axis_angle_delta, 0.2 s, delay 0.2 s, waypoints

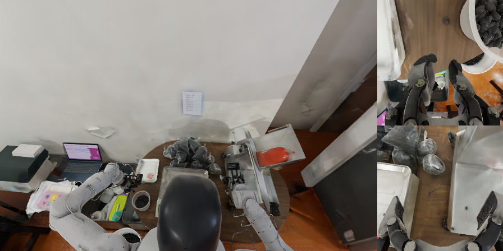R 456 -248 278, 80 11 -58, 15 -99 2, 120. L 393 387 70, 1 -37 -93, -100 -8 2, 18. Camera -42 -8 1214, 69 4 -72, 8 -100 2

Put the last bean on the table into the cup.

left position: 0.9 -0.8 0.7; rotation: 0.00 0.00 -1.00 17.7; gripper: 1.9
